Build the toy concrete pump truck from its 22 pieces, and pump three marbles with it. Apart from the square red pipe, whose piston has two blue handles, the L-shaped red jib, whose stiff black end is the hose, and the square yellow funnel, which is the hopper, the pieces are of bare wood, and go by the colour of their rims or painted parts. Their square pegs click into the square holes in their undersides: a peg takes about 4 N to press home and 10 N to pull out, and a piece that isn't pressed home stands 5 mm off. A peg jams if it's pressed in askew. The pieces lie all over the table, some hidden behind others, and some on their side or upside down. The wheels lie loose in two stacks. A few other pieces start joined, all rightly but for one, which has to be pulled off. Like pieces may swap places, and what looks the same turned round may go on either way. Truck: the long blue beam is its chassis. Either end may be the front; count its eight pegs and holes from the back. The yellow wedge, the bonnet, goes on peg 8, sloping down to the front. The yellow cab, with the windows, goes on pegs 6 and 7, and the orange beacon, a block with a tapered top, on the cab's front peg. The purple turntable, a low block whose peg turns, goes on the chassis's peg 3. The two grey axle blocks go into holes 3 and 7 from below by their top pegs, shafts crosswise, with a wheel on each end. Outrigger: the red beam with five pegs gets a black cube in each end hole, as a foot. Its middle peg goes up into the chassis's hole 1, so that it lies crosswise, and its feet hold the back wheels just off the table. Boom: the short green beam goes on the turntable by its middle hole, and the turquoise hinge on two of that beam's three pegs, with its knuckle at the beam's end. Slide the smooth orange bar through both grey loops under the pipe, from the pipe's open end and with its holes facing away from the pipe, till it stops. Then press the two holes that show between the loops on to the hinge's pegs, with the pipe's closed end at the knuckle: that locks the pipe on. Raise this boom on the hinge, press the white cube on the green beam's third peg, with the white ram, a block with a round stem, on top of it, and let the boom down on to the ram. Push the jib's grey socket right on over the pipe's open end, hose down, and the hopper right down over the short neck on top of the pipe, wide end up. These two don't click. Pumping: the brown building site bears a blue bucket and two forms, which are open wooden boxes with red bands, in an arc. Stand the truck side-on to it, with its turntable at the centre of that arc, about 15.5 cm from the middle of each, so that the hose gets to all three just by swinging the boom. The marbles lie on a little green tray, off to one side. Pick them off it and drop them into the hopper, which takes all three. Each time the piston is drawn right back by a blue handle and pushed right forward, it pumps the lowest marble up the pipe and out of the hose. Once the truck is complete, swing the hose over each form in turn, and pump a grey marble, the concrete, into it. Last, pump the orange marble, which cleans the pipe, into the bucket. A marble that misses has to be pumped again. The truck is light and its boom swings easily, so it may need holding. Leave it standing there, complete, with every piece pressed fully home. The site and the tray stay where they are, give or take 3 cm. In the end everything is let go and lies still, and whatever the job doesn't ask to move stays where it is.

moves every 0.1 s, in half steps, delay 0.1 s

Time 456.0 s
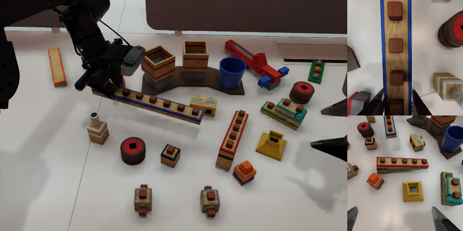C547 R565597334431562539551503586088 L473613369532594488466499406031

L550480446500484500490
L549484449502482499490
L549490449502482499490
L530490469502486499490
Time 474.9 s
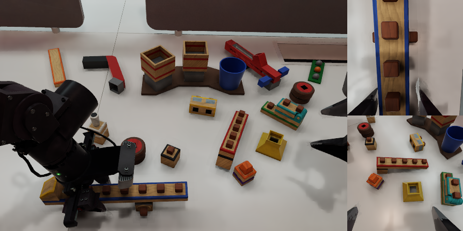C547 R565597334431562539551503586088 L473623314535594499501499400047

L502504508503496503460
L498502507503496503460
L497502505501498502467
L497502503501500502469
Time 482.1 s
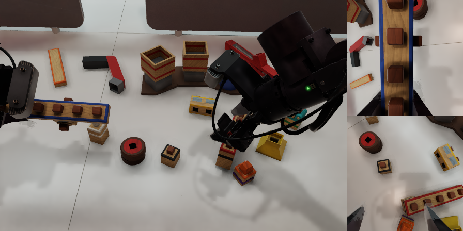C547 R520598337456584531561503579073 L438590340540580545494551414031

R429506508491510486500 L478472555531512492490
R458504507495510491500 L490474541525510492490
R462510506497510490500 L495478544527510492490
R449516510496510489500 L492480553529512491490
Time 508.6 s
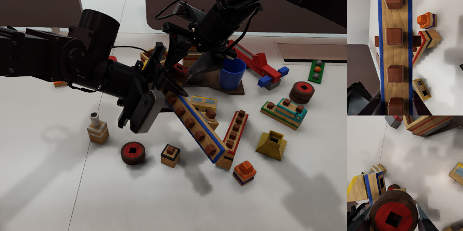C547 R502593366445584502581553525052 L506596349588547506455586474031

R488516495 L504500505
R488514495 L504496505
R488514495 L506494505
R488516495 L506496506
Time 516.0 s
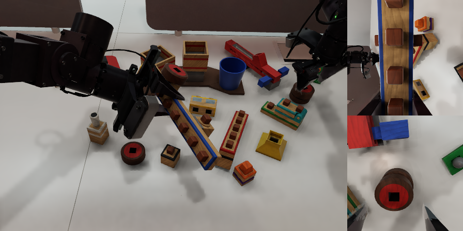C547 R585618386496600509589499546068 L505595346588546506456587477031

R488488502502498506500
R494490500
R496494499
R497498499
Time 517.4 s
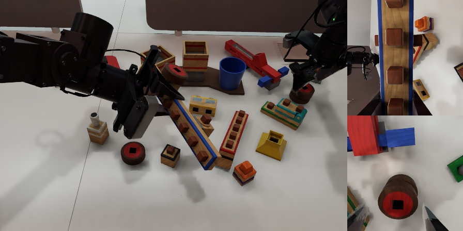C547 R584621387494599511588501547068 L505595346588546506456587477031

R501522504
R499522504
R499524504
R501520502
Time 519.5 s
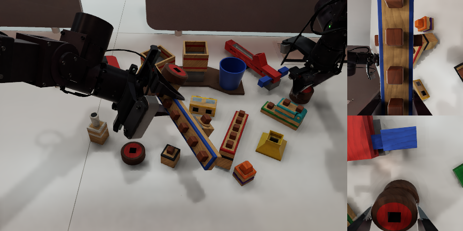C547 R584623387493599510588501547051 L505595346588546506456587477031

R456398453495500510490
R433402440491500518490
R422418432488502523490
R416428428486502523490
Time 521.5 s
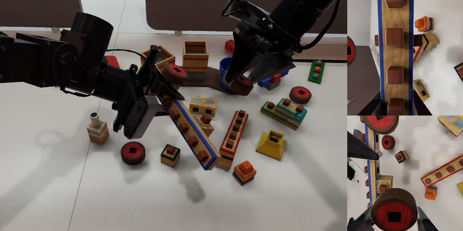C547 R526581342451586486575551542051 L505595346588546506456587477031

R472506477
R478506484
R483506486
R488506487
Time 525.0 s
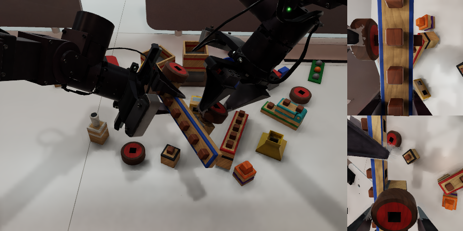C547 R518588336450586488577550539051 L505595348588547506456587477031

R497504499
hold
hold
hold
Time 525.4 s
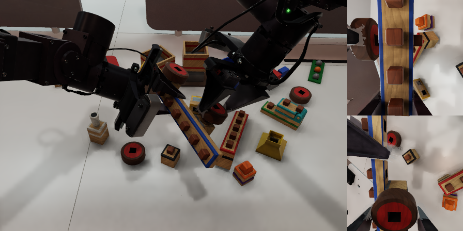C547 R517589336450586488577551539051 L505595348588547507456587477031

hold
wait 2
R498502501 L501500502
R498506501 L503500501
R498508501 L503500503
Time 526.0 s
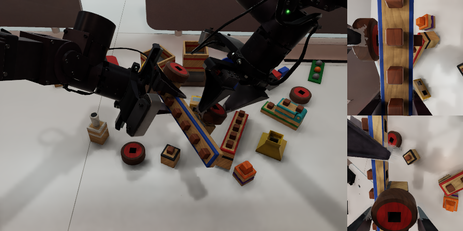C547 R517589336450585487577551538051 L505595348588547506456587477031

R498508501501502502490 L503500503
R498508501 L503500503
R496506501 L503496503
R498506501 L506492505
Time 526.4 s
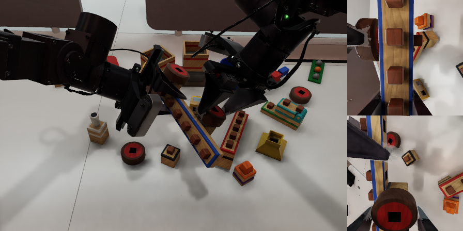C547 R517591336449585488577552537051 L506596348588547506455586476031

R496506501 L506492505
R496508499 L506490505
R495508497501498502490 L508488504
R495510497 L508488504
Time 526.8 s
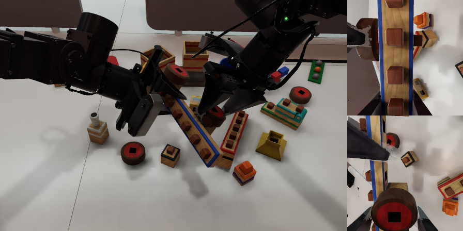C547 R517592337449585489577552537051 L506597349587548506454585475031

R495508497 L509486503
R495508497501500502490 L510484505503502495490
R495508497 L510482505503502495490
R495506497 L509482503502502493490
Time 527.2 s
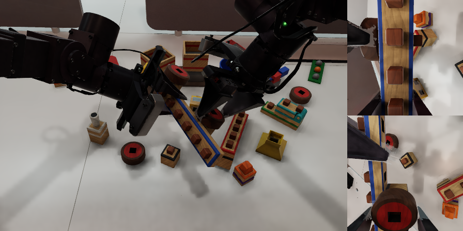C547 R517593337448585489577552537051 L506597349587549507454585475031

R494502495 L509482501502502493490
R494502495 L509480501502502493490
R494502495 L509480501502502493490
R494502495 L509480501502502493490
R494502495 L509480501502502493490
R494502495 L508482499502502493490
R494502495 L508484499502502493490
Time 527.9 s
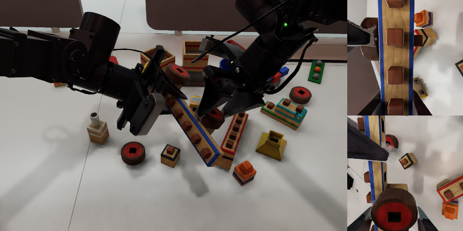C547 R517593337448585490577552537051 L506597350587549507454585475031

R494504495 L506486500502502493490
R494504495 L506486498501502496490
R494504494 L506486498
R494504494 L506488498
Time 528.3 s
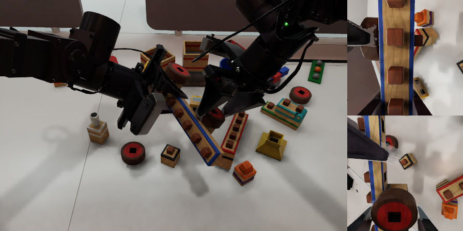C547 R517593337448585491577552537051 L506597350587549507454585475031

R492506494496496501490 L506488498
R492508494494494502490 L506488498
R492510494492494502490 L506488498
R490510495490492503490 L508490498
R491510492492494502490 L507488496500504494490
R491510490496494501490 L507488496500504494490
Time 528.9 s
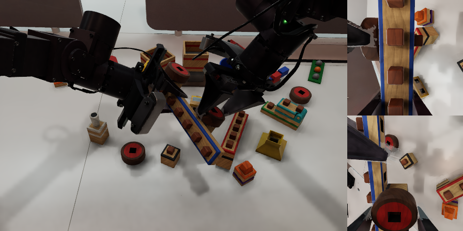C547 R517593338447584487576553536051 L506597350587549508454585475031

R491508490 L507486496500504494490
R491508490 L507486496500504494490
R491508490 L507486496500504494490
R491508490 L507486496500504494490
R491508490 L507486496500504494490
R491508490 L507486496500504494490
R491508490 L507486496500504494490
R491508490 L507486496500504494490
R494506494 L501486489500504494490
R497502497498498501490 L495486483500504494490
R499500498 L491488478500504494490
R505500503501500497490 L488490475500506494490
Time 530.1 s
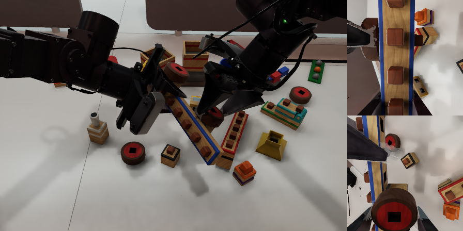C547 R517592337446583486575555536051 L505596350587549509455585475031

R508504504503502495518 L493494477501506496490
R508508506502502493518 L496496480499508496490
R511508507502502493514 L499500484499508496490
R511508509504502492500 L493514490
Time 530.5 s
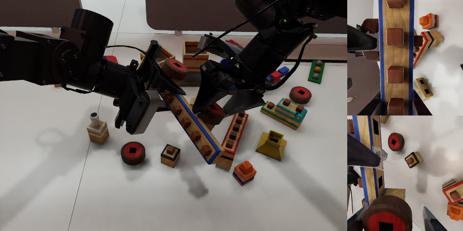C547 R516592337445582485574557536068 L505593348589544507458588477031

R511508509504502492500 L491518490497500505490
R511508509504502492500 L491518490497500505490
R511506507502502493500 L491518492497500505490
R509504508503502495500 L494516494497500505490
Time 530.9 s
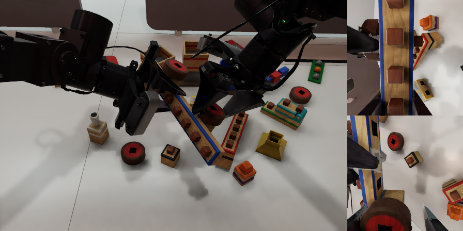C547 R516592337446583485575556536068 L505593347589544507458588477031

R508504506 L496512493
R521476512 L497510497
R533450519 L496506499
R525460513 L498504501
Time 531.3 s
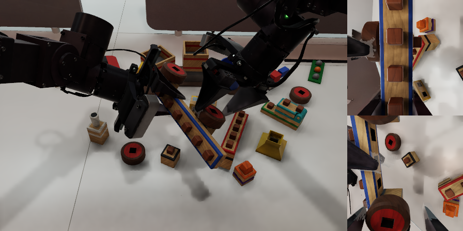C547 R521588341448585489577552536068 L505595346589546506457587477031

R519462486497496503500 L499502504
R520450471494494506500 L500500506
R512456477496496508500 L478494517501492502490
R496474482497496509500 L455490531501484502490
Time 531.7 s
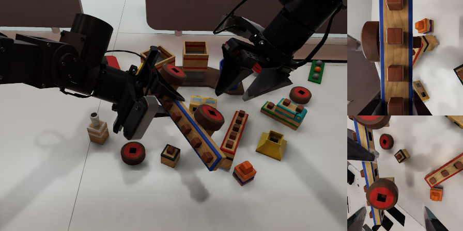C547 R527582340451586489579550536068 L504595346589546506457587475031

R485488486497496509500 L439486540501478502490
R483490486497496509500 L437486541502478499490
R483490486497496509500 L439488538500478500490
R484490488497496509500 L438488535498478501490
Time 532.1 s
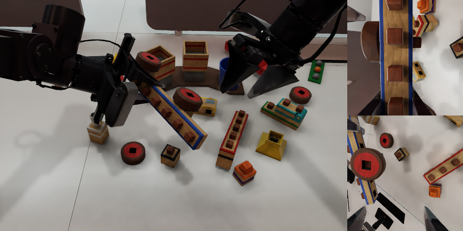C547 R527582339450586488578551536068 L490592355586546522461587470031

R487490492499496509500 L435488533498478501490
R492494494500498506500 L438488535498478501490
R494496495 L436486535500478500490
R496498499 L433486534500478500490
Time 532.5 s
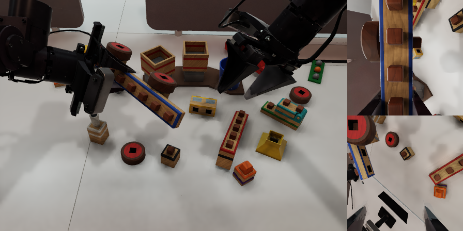C547 R525581338447584487576553537068 L479590361583546532465587465031

L434486531500478500490
R485510500503500495500 L436488529500478500490
R472520498508500491500 L431488526500478500490
R470526497513502488500 L431490526498478501490
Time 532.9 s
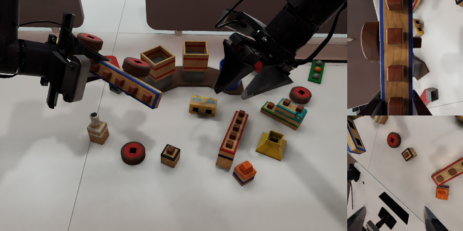C547 R522582337449585488576552539068 L465588366577546544471587460031

R465534501518504484500 L429490522497478499490
R454536502521506481500 L429492520499478498490
R449540504523506480500 L430492518500478500490
R449542506523506480500 L432490517500478500490
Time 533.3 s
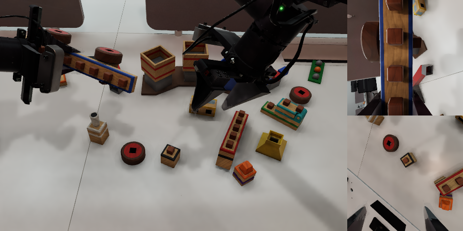C547 R513589335458591498581539544068 L451587370569547555477587456031

R449546506523506480500 L428490519500478500490
R451544505523508480500 L428494517500478500490
R451544505523508480500 L426496517500478500490
R449546506525508479500 L424498518500478500490
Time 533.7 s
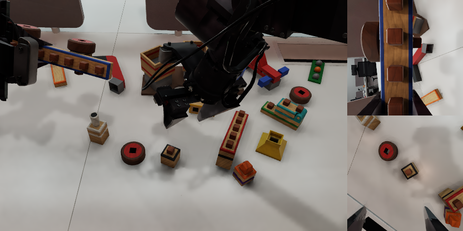C547 R503597334469594510585523548068 L437585373561546564484587453031

R450544508525506479500 L426494519500478500490
R449542512524506482500 L456496514493480490490
R449544518520506485500 L482498510486482481490
R454544519519506488500 L495502506483482478490
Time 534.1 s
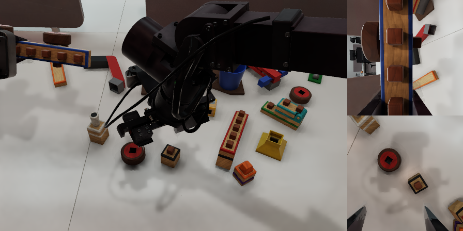C547 R492607333480595522586507550068 L428585374555546570495585448031

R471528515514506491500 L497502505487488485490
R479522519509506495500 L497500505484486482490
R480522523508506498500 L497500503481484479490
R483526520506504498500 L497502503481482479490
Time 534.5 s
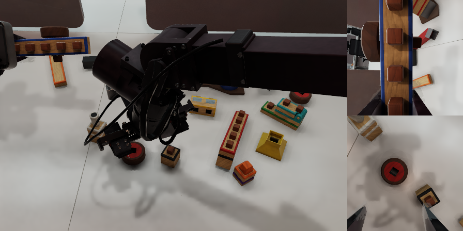C547 R487613335484595526587502549068 L428584375555546570510580440031

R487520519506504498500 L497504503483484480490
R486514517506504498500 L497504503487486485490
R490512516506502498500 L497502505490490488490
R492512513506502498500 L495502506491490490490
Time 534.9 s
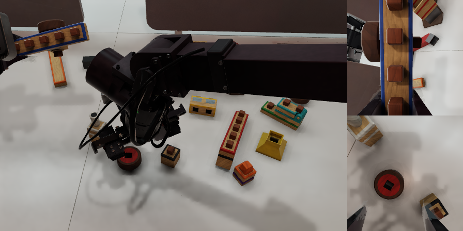C547 R484616337484595526587501549068 L428585375555546570523572435031

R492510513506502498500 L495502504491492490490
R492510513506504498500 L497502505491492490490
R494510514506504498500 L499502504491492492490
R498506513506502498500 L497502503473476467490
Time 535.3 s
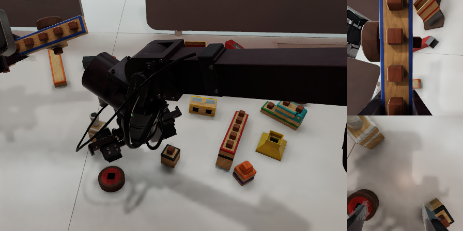C547 R482618337484595527587501549068 L428585375555546570530567432031

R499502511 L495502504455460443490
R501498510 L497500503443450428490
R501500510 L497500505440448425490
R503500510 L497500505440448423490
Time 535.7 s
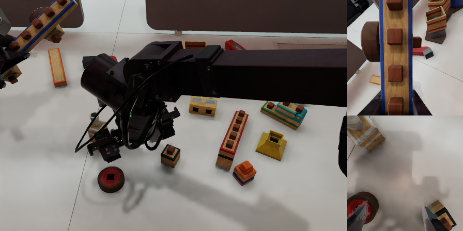C547 R482619338484595527587501549068 L428585374555546570568524431031

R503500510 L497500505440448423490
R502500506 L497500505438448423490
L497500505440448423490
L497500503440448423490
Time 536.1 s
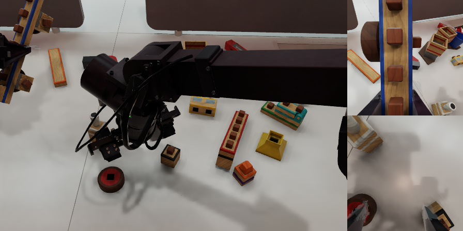C547 R482619339485595529588499548068 L429585374554546570584464459031

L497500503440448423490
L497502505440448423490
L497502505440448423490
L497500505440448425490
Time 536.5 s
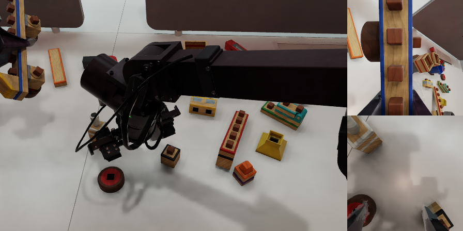C547 R482619339485594529588499548068 L429585374554547570560420508031

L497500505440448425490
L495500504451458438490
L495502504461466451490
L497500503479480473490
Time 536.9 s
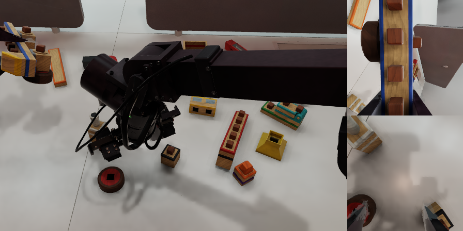C547 R482619339485594529588499548068 L429585374554548570518413546031

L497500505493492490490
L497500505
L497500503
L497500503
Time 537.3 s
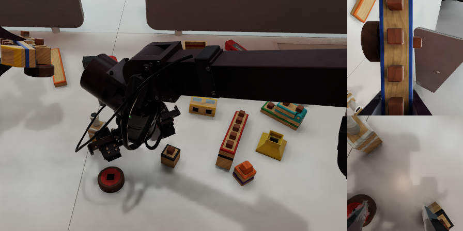C547 R482619339485594529588499548068 L429585374554548569512414550031

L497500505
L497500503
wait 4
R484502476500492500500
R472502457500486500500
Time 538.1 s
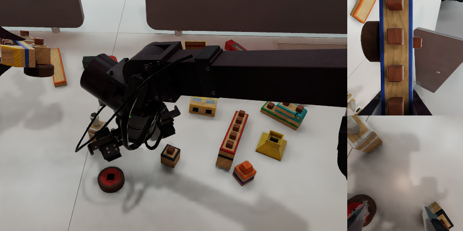C547 R482618338485594529587499549068 L429585374554547570512414549031

R468504447498482501500
R484506469498488501500
R489504478497492499500
R486502477500492500500
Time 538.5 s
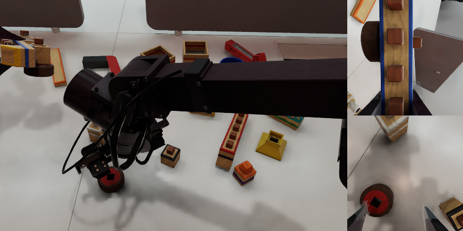C547 R477619331482594528583499555068 L428585375554547570512414549031

R485502471500490500500
R486502477500490500500
R491502486500492500500
R492502488497494499500
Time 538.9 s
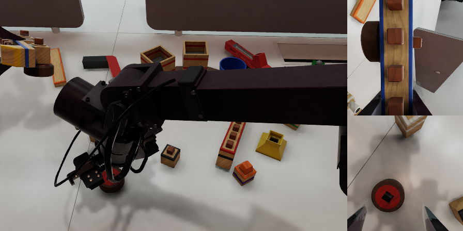C547 R474619327481594527580499560068 L428585375554547570512414549031

R493502485497494499500
R492502482497492499500
R492502482498492501500
R496502487
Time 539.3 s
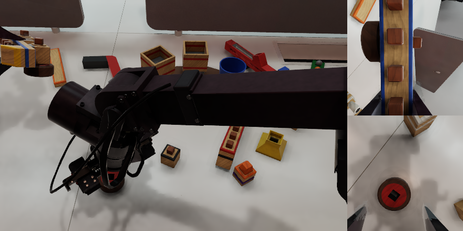C547 R473619324480594527578499562068 L428585375554547570512414549031

R498502494
hold
hold
hold
hold
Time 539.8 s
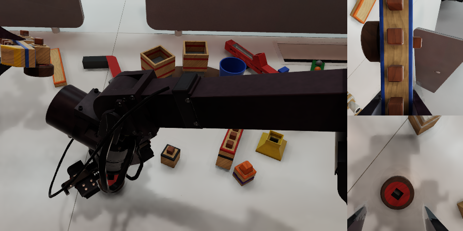C547 R473620324480594526578499563068 L428585375554547570512414549031

hold
hold
hold
hold
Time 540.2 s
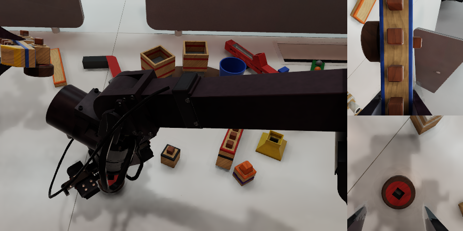C547 R472620323480595526577500563068 L428585375554547570512414549031

R497514505
R494528508
R494536508
R495534506
R495526506
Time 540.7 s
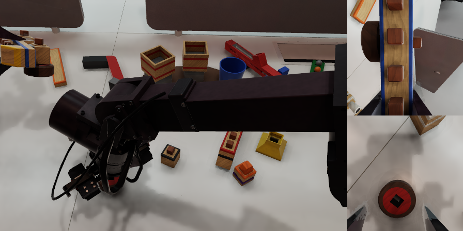C547 R472625325479594526578500563068 L428585375554547570512414549031

R495520506
R497516503
R497516503
R497518503
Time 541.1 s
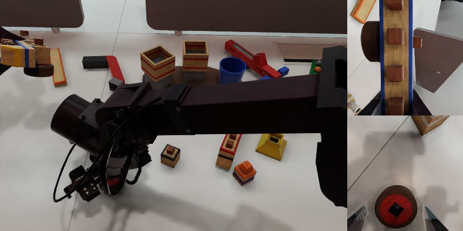C547 R471627326479594526577500563068 L428585375554547570512414549031

R497520503
R497516503
R498512501
R500508500
